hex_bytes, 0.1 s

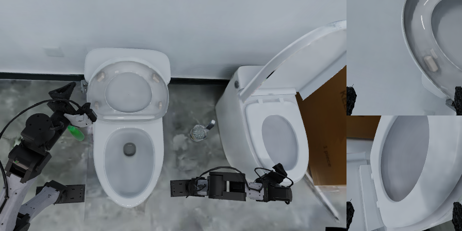R 693 1056 97, 62 49 61, -25 86 -44, 94. L -180 734 298, 39 21 90, 36 86 -36, 94. Camera 1591, 17 93 31, 98 -18 0

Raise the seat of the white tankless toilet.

80680B83D7FC7FD81901480080080080080080003A
